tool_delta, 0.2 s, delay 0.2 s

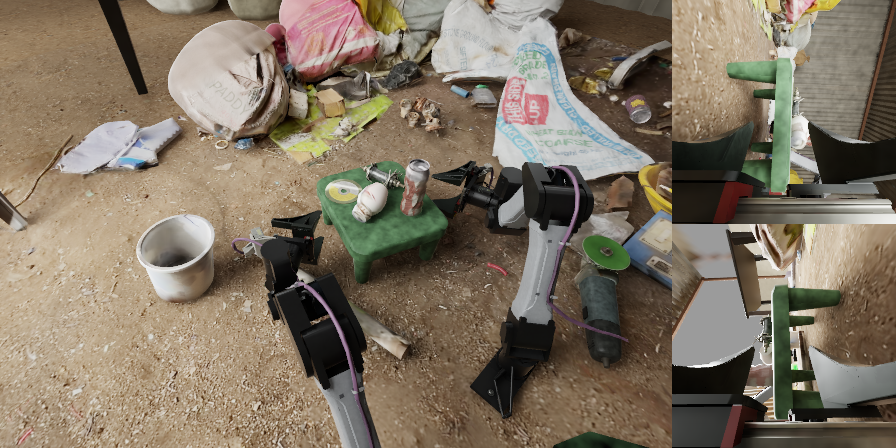R 263 670 776, -84 1 54, -1 100 -3, 87. L -54 672 636, 22 2 97, -2 -100 3, 87. Camera 804, -1 72 69, 100 1 0

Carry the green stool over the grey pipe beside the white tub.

R492498515500500499500 L488503511500500500500
